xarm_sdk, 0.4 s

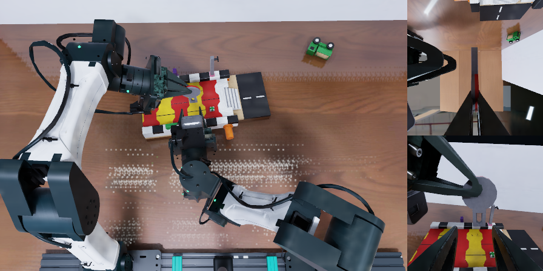R 336 73 198, 100 8 2, 8 -99 7, 40. L 372 82 241, 5 -90 -43, 100 5 0, 6. Camera 54 30 794, 35 2 -93, 0 -100 -2
right.set_servo_cartesian([336.3, 73.4, 197.5, 77.8, -85.6, 106.9])
right.set_gripper_position(374)
left.set_servo_cartesian([371.9, 81.8, 241.3, -179.7, 64.7, 93.4])
left.set_gripper_position(59)

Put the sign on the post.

right.set_servo_cartesian([317.7, 66.6, 196.5, 80.4, -85.3, 103.2])
right.set_gripper_position(378)
left.set_servo_cartesian([372.0, 81.8, 241.4, -180.0, 64.7, 93.2])
left.set_gripper_position(0)
